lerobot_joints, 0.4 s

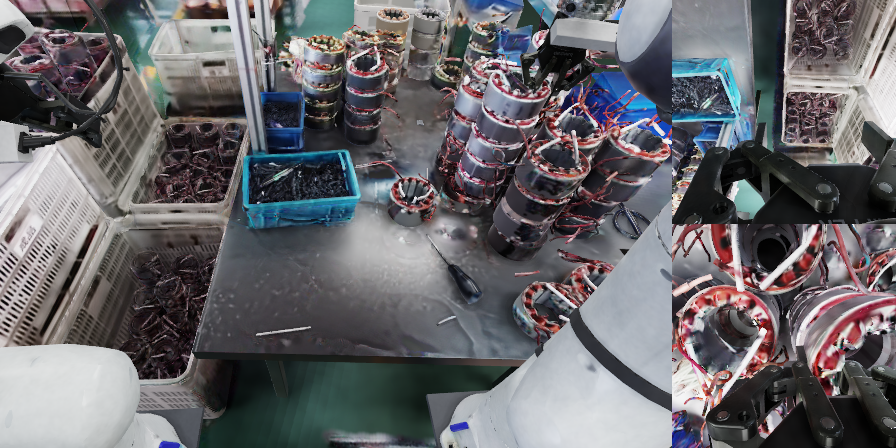R joints 34 6 -54 -106 5 110 -7, 553 -478 330, 0 -1 -100, 26 97 -1, 25. L joints 1 -62 9 -161 5 126 3, 349 356 383, 45 -3 -89, -1 100 -4, 88. Camera -105 -1 719, 65 -6 -76, -6 -100 3
{"right_j1.pos": 34.0, "right_j2.pos": 6.0, "right_j3.pos": -53.7, "right_j4.pos": -106.4, "right_j5.pos": 5.2, "right_j6.pos": 110.1, "right_j7.pos": -7.0, "right_grip.pos": 28, "left_j1.pos": 0.8, "left_j2.pos": -62.1, "left_j3.pos": 9.2, "left_j4.pos": -160.7, "left_j5.pos": 4.6, "left_j6.pos": 125.8, "left_j7.pos": 3.3, "left_grip.pos": 100}

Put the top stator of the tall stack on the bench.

{"right_j1.pos": 37.6, "right_j2.pos": -3.6, "right_j3.pos": -51.6, "right_j4.pos": -103.6, "right_j5.pos": -2.6, "right_j6.pos": 101.6, "right_j7.pos": -3.2, "right_grip.pos": 0, "left_j1.pos": 0.8, "left_j2.pos": -62.1, "left_j3.pos": 9.2, "left_j4.pos": -160.7, "left_j5.pos": 4.6, "left_j6.pos": 125.8, "left_j7.pos": 3.3, "left_grip.pos": 100}
